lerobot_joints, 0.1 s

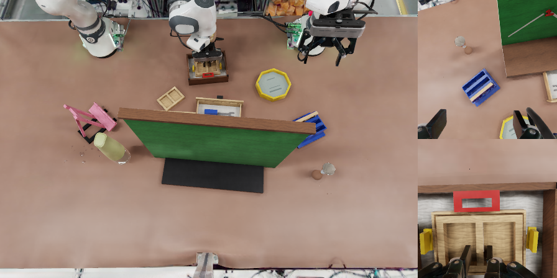R joints 57 24 17 -128 -19 151 85, 123 4 35, 1 1 -100, 10 -100 0, 22. L joints -69 -46 29 -143 40 110 -42, 389 366 389, 36 7 -93, -22 -96 -16, 85. Camera 870 30 1042, -34 -1 -94, 0 100 -2
{"right_j1.pos": 57.5, "right_j2.pos": 24.0, "right_j3.pos": 17.5, "right_j4.pos": -127.8, "right_j5.pos": -19.1, "right_j6.pos": 151.2, "right_j7.pos": 85.3, "right_grip.pos": 26, "left_j1.pos": -68.7, "left_j2.pos": -45.6, "left_j3.pos": 28.5, "left_j4.pos": -142.5, "left_j5.pos": 39.8, "left_j6.pos": 110.4, "left_j7.pos": -42.0, "left_grip.pos": 100}

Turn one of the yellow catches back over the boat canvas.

{"right_j1.pos": 55.7, "right_j2.pos": 19.6, "right_j3.pos": 19.8, "right_j4.pos": -128.7, "right_j5.pos": -16.1, "right_j6.pos": 147.7, "right_j7.pos": 83.1, "right_grip.pos": 26, "left_j1.pos": -68.7, "left_j2.pos": -45.6, "left_j3.pos": 28.5, "left_j4.pos": -142.5, "left_j5.pos": 39.8, "left_j6.pos": 110.4, "left_j7.pos": -42.0, "left_grip.pos": 100}
